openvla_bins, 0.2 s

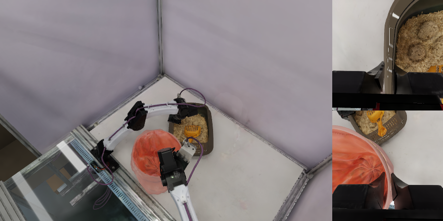R 61 253 1021, 36 -12 93, 82 52 -25, 14. L 30 62 1386, -24 4 97, 93 29 22, 17. Camera 1200, 0 -61 -79

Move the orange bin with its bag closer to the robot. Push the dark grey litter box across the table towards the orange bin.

128 127 128 128 128 128 27 131 131 126 128 127 128 38
